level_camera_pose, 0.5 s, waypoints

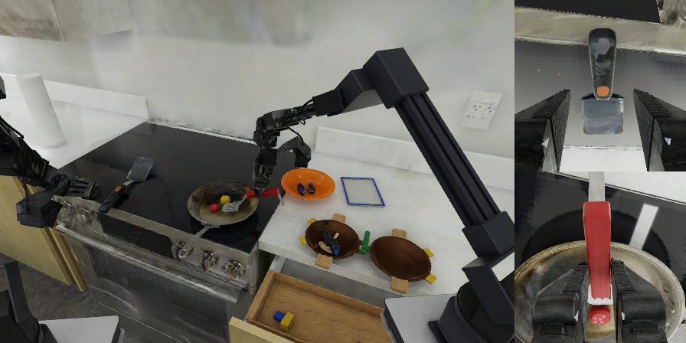R 4 508 677, -7 100 1, -14 0 -99, 16. L -457 511 669, 11 82 57, -98 -1 20, 49. Camera 596, 0 54 84, 100 0 0
R501627419493600501486500401016 L386628417511582557402499520049

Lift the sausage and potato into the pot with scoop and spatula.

R501627419493600501486500401000 L388637422511582556402499521050
